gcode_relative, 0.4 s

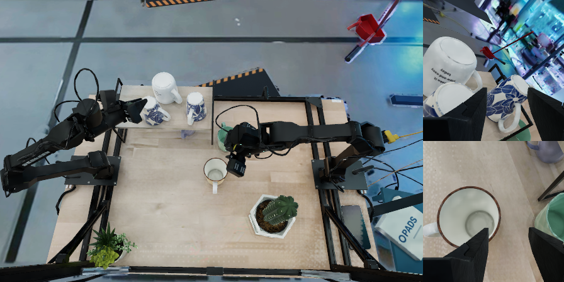R 34 -47 195, 13 53 -84, 96 -29 -3, 34. L 165 258 319, 70 -68 -24, -44 -67 60, 34. Camera -288 16 1037, 40 0 -92, 2 -100 0

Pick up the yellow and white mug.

T1 G91 G1 X-1.9 Y3.5 Z-13.3 A-7.1 B5.1 C-1.2 S34.3
T2 G91 G1 X-1.2 Y26.2 Z4.8 A-8.5 B-2.7 C0.5 S34.2
